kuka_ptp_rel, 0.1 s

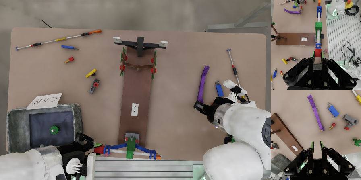R joints 6 -25 14 -150 16 132 38, 394 -250 121, 8 14 -99, -46 -87 -16, 31. L joints -47 -47 16 -155 -17 123 71, 265 142 220, -7 -50 -87, -99 12 1, 26. Camera 455 -8 852, 2 2 -100, -1 -100 -2

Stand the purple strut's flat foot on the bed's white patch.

R: PTP_REL {A1 -0.76, A2 0.98, A3 0.92, A4 -0.53, A5 -2.93, A6 2.63, A7 -0.99}
R: GRIP(31.1)
L: GRIP(0.6)
